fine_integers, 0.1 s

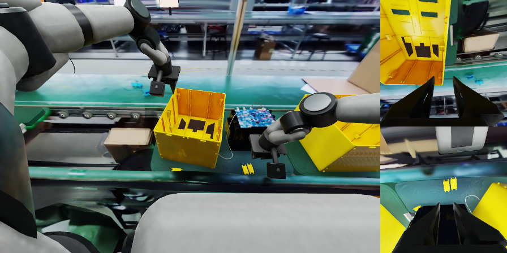R 350 -184 84, 11 -1 -99, 6 100 0, 29. L 563 148 225, 22 -2 -98, 15 99 1, 40. Base. Camera 61 61 537, 70 0 -72, 0 -100 0
35013,-18375,8370,946,30272,-119,2856,56283,14801,22464,2274,29122,-116,3976,0,0,0

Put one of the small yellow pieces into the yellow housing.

35077,-18547,6632,438,30299,-120,2776,56428,14766,21542,2575,28814,-225,3974,-9,-2,2
